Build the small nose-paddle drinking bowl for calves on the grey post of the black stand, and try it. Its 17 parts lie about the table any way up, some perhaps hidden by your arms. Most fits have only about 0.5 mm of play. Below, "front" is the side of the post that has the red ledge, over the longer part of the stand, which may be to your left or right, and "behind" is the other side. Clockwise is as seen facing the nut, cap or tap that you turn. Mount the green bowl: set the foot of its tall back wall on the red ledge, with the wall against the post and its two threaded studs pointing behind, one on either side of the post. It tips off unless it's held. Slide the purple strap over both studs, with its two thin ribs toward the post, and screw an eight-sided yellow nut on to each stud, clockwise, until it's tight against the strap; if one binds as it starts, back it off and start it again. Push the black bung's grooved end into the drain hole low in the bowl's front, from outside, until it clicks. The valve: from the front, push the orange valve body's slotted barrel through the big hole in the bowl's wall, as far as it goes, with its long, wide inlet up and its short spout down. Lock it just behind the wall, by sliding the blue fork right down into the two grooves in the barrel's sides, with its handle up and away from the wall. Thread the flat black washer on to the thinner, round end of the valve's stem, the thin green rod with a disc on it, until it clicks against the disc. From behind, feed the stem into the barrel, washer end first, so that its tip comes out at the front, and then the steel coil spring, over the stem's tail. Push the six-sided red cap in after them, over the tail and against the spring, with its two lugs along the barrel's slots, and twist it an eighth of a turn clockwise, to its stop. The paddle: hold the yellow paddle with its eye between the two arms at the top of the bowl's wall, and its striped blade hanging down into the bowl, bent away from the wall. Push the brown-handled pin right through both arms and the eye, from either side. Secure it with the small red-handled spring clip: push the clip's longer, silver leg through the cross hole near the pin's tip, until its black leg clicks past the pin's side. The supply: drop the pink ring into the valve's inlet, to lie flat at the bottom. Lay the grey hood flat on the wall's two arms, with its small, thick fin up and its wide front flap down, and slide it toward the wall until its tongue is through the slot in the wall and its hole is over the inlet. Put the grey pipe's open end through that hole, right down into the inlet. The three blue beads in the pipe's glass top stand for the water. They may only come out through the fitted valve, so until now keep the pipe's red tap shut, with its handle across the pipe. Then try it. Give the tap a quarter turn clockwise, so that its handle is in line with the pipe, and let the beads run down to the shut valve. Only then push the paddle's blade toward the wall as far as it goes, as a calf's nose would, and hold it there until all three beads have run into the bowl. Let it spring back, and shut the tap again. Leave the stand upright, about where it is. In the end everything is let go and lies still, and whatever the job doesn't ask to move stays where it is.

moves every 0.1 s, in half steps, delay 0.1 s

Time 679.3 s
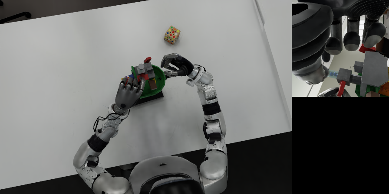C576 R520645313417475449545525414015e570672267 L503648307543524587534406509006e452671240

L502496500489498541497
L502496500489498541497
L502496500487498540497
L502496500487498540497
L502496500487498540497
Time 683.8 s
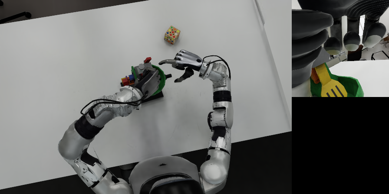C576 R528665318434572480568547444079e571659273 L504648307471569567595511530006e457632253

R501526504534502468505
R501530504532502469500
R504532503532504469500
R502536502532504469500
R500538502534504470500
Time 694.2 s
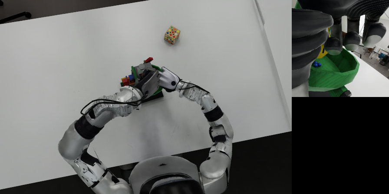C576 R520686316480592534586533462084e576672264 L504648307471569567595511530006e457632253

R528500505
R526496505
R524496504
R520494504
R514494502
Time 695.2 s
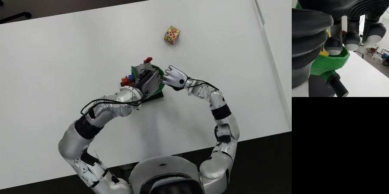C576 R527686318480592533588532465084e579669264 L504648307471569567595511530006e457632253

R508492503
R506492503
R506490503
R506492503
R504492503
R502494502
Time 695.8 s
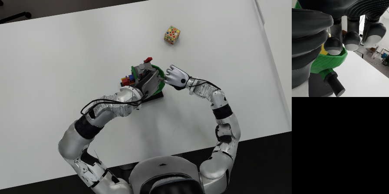C576 R528685318480592533588531464085e580668264 L504648307471569567595511530006e457632253

R502494502
hold
hold
hold
hold
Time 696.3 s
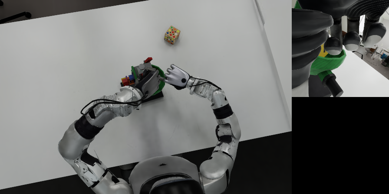C576 R528684318480592533588532464085e580668264 L504648307471569567595511530006e456632252

L498500500505500485497
L498498500510500469497
L498496500516500458497
L498496500516502458497
L498496500518502457497
L496496499518502458497
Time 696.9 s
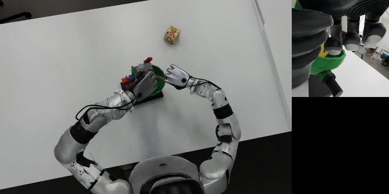C576 R528684318480592533588532464085e580668264 L504648307489569571594484530006e451639249

L496496497518500458497
L496498499516500458497
L496498499516500458497
L494498499516502458497
L496498497516502458497
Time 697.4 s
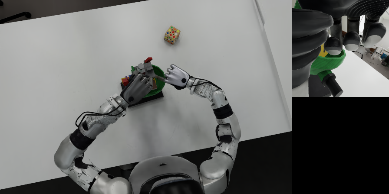C576 R528684318480592533588532464085e580668264 L504648307512561579582450526006e447650244

L496500497516500458497
L496500497516500458497
L496500497516500458497
L496502497516500458497
L496502497516500458497
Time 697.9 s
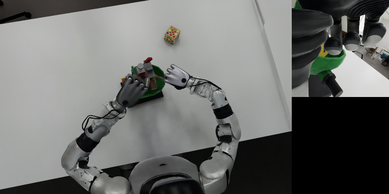C576 R528684318480592533588532464085e580668264 L503647307531544584560422519006e448662241

L496502497515500460497
L496504497515502460497
L498504498515502460497
L498504498516500458497
L498506498516500458497
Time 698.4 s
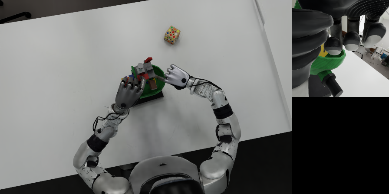C576 R528684318480592533588532464085e580668264 L503648307543522588530405509006e453673240

L498506498515500460497
L498506498515502460497
L498506498514502458497
L498504498509502473497
L505504497502502488497
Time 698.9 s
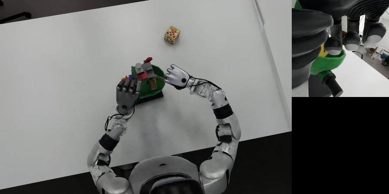C576 R528684318480592533588532464085e580668264 L502648307545496589499400497006e461681240

L509504497
L509504497
L509506497
L509506497
L507506497
L507504497
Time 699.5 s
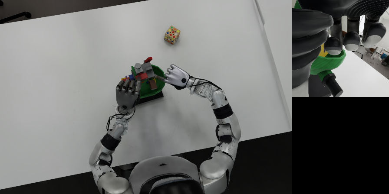C576 R528684318480592533588532464085e580668264 L501648307545494589496400495006e463682240

L505504497
L504502499
L504502499
L504502499
L504502499
L502502498
hold
L502502498500502502517
L502502498500502500517
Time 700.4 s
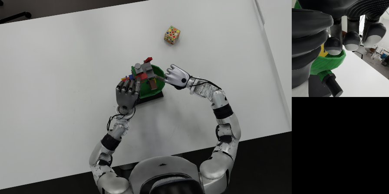C576 R528684318480592533588532464085e580668264 L501648307545494589496400496006e463682240

L502500500500500500510
L489494504502494498500
L489494502502494500500
L491494503
L494494501
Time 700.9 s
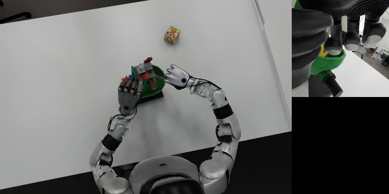C576 R528684318480592533588532464085e580668264 L503649306547496588496400498015e463682240

L496496499
hold
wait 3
R526488503 L502496490
R554476506 L502494478
R552476503 L502496478
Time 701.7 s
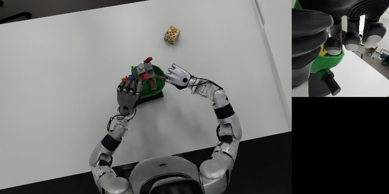C576 R531683319481592534588531464085e581667264 L502648306546496589496400497015e463682240

R550474503 L502498478
R558470504 L504498478
R568468504 L504500476
R571470503 L489500474500502500512
R571470503 L472504473500502500512
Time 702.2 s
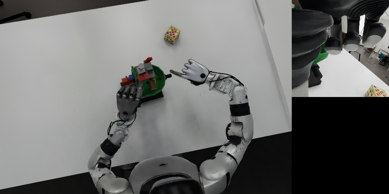C576 R545676320481592534588532464085e586659263 L502647301546495589496400497018e461683236

R572472505 L462502473500502500507
R549492501 L447500478500502498520
R525510496492500497500 L433502480501502496519
R509516496494500497500 L430504483499502496510
R504510499 L428504485499502496517
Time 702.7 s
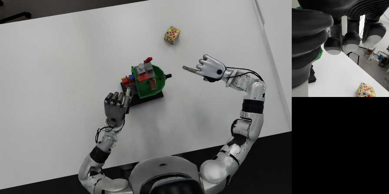C576 R555671321479591534587534465085e587652264 L491647296545496589498400496041e454680228

R504508499 L425506486499502496516
R504508499 L427506487499500496508
R502508498 L449504491
R502506498 L456502494
L458504494
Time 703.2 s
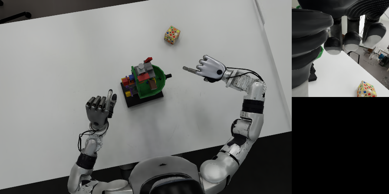C576 R556672321479592533588533464085e587652264 L478648293546495589497400496055e448675221

L458506494
L464506496
L468506496
L472504497
L474504495
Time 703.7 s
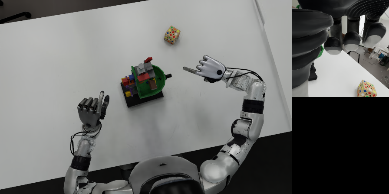C576 R556672321480592533588532464085e587652264 L472649292546495589497400496055e446673219

L474504495
L474504497
L476504498
L482504499
L488504500
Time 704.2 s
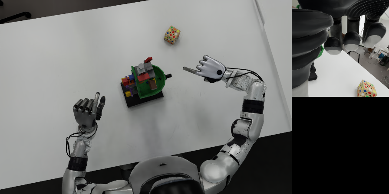C576 R556672321480592533588532464085e587652264 L468649291546495589497400496055e445671218

L490502500
L490502500
L490502500
L490502500
L494502499
hold
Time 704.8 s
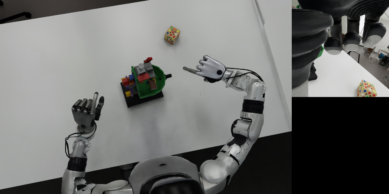C576 R556672321480592533588532464085e587652264 L467649291546495589496400496055e445671218

hold
hold
hold
hold
hold
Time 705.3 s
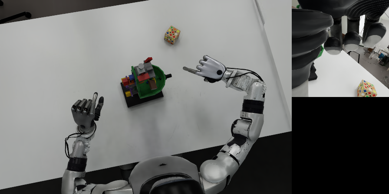C576 R556672321480592533588532464085e587652264 L467649291545495589496400497055e445671217

hold
hold
hold
hold
hold
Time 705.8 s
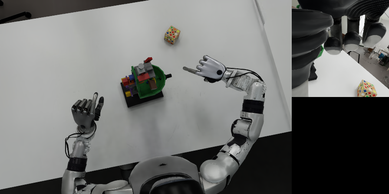C576 R556672321480592533588532464085e587652264 L467649291545495589496400497055e445671217

hold
hold
hold
hold
hold
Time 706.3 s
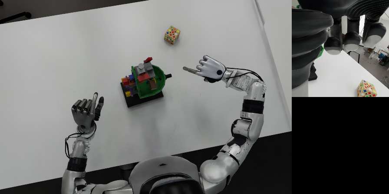C576 R556672321480592533588532464085e587652264 L467649291545495589496400497055e445671217

done
